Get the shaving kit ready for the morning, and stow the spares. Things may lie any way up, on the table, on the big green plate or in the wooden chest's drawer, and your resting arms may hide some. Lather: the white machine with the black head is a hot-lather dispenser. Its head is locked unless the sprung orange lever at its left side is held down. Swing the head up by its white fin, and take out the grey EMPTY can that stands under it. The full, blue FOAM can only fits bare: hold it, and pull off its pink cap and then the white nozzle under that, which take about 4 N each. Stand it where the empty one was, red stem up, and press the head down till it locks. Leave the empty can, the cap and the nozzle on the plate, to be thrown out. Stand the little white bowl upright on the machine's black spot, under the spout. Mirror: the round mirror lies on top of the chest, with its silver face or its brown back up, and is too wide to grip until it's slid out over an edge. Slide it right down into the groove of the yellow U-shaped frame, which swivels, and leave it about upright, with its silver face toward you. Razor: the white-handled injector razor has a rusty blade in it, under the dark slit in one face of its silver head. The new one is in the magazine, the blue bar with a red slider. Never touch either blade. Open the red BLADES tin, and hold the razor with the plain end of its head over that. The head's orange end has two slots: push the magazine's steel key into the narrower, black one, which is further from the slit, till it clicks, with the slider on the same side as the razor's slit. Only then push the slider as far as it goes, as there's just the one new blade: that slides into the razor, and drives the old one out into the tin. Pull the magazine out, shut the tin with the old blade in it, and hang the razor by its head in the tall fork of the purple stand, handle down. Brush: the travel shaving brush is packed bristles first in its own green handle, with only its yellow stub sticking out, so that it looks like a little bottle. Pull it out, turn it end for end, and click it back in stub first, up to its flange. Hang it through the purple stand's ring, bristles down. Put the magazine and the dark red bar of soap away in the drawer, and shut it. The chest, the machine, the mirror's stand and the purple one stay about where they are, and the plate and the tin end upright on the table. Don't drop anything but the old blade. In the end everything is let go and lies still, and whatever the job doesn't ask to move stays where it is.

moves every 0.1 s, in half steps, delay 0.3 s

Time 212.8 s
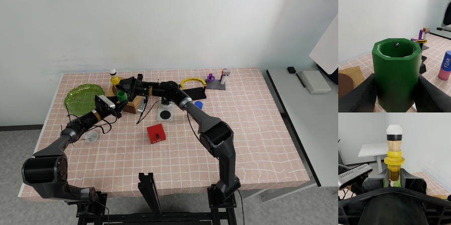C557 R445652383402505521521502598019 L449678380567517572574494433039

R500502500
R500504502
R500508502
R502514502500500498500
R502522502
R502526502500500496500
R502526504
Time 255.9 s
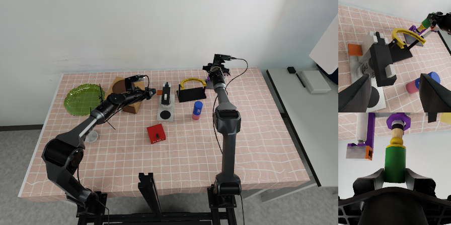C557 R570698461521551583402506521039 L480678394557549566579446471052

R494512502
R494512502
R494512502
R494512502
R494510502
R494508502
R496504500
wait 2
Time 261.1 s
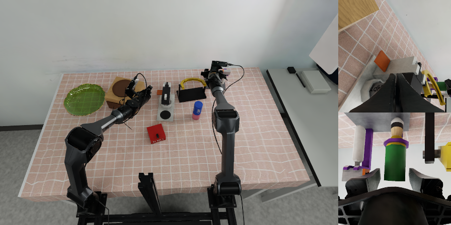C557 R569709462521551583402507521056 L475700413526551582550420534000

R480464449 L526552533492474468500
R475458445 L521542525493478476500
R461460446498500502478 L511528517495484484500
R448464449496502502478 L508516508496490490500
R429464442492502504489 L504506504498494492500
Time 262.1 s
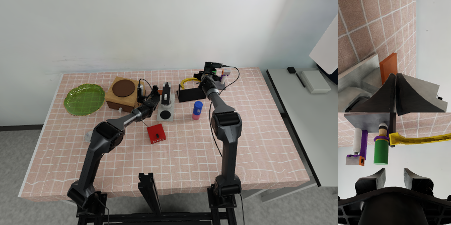C557 R553698445519553582402505520035 L483718425516552584508415551000

R381498392472500509500
R375510402470496507500
R382518414470494505500
R390516421472494503500
R409518432474494501500
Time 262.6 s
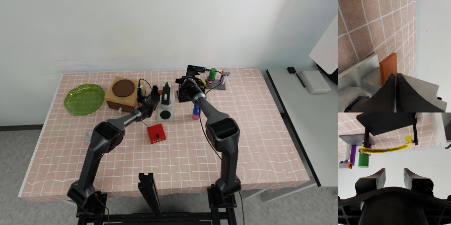C557 R526692424514565575402501518035 L483718425516552584507414551000

R425524438474494499500
R441528445476494499500
R448526449478494497500
R458522456482494497500
R464520460484494497500
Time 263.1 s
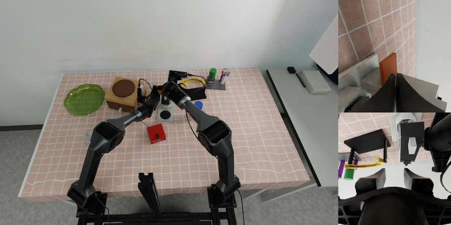C557 R503693410507575565401499512035 L483718425516552584507414551000

R477518469486496495500
R487518477488498495500
R497516486492500496500
R502516490494500496500
R504514492494500496500
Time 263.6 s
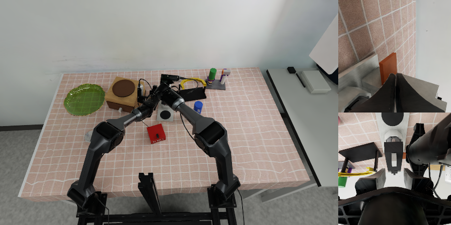C557 R494694403503581559400499507035 L483718425516552584507414551000

R504514492494502496500
R504514492494502496500
R504514494494500496500
R504514494494500496500
R504514494494500496500
R504514494494502496500
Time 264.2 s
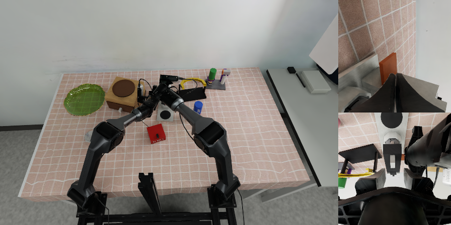C557 R494694403503581558400499507035 L483718425516552584507414551000

R506514494494502496500
R506514494494502496500
R506512494496500496500
R504514494496500496500
R504514494496500496500
R504514494496500496500
R504512494496502496500
R504514494496502496500
R506512494
R506512494496500496500
R508512496496500496500
R508512496496502496500
R506510496
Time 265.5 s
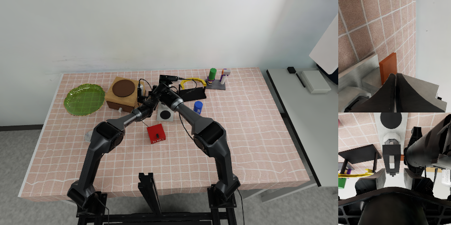C557 R493695402503581558400499507035 L483718425516552584507414551000

R506510496
R506510496
R506510496
R506510496
R506508496
R504506498
R502504498
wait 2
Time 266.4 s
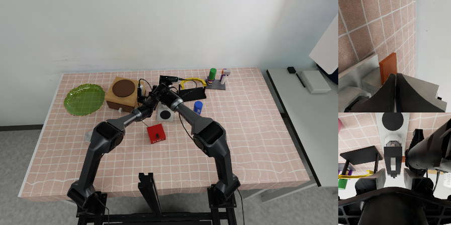C557 R494696402505582557400500508035 L483718425516552584507414551000

R502504502 L500502502
R504506502 L500504506
R504512508 L503510516
R503516512 L505518526
R503522518 L503532528
R505524524 L499540528
R505524528 L497542520498500502500
R503524528 L495540514
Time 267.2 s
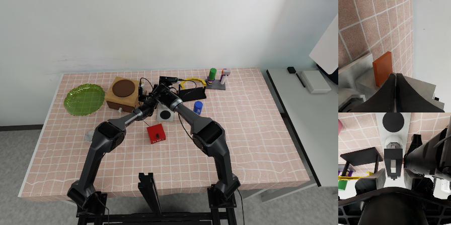C557 R494698402506583556400502508035 L485718428516550585507414550000

R501518524 L498538508
R501514522 L498536506
R501504518 L498534504
R501500514 L496540502
R501496512 L494540500
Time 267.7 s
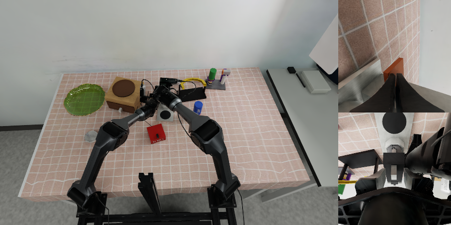C557 R495704405506583555400502508035 L486724431516550585508414550000

R500494510 L494540498494500502500
R502494510 L494538498494500502500
R502494510 L492536498494500502500
R502494510504500504474 L492536498494500502500
R502494510504500504474 L492536496494500502500
